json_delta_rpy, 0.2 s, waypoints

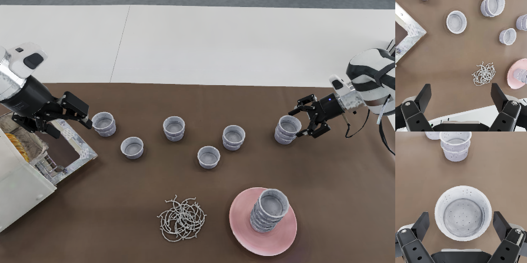R 670 -332 76, -6 71 -70, 100 6 -2, 88. L 492 298 291, 2 -34 -94, 7 -94 34, 88. Camera 151 16 792, 56 -2 -83, 0 -100 2

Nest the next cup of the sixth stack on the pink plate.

{"right": {"position": {"x": 0.5, "y": 11.9, "z": -2.0}, "rotation": {"roll": 0.0, "pitch": -0.6, "yaw": -1.5}}, "left": {"position": {"x": 0.0, "y": -0.1, "z": 0.0}}}
